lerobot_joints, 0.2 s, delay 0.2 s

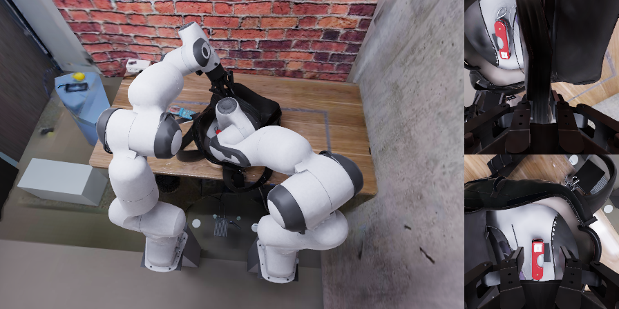R joints 8 -10 26 -145 -9 144 123, 411 -7 208, 20 -7 -98, -77 61 -20, 46. L joints -8 12 -3 -101 -32 107 -95, 572 27 327, -15 -49 -86, 79 -59 20, 21. Camera -196 -33 1206, 47 2 -88, 8 -100 2
{"right_j1.pos": 7.7, "right_j2.pos": -9.9, "right_j3.pos": 25.7, "right_j4.pos": -145.5, "right_j5.pos": -9.4, "right_j6.pos": 143.7, "right_j7.pos": 123.5, "right_grip.pos": 54, "left_j1.pos": -7.7, "left_j2.pos": 12.2, "left_j3.pos": -2.8, "left_j4.pos": -101.1, "left_j5.pos": -31.8, "left_j6.pos": 106.7, "left_j7.pos": -94.7, "left_grip.pos": 25}

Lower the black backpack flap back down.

{"right_j1.pos": 8.9, "right_j2.pos": -21.9, "right_j3.pos": 21.0, "right_j4.pos": -157.3, "right_j5.pos": -4.5, "right_j6.pos": 144.9, "right_j7.pos": 115.7, "right_grip.pos": 54, "left_j1.pos": -7.6, "left_j2.pos": 12.1, "left_j3.pos": -2.9, "left_j4.pos": -101.2, "left_j5.pos": -32.3, "left_j6.pos": 106.7, "left_j7.pos": -94.6, "left_grip.pos": 30}
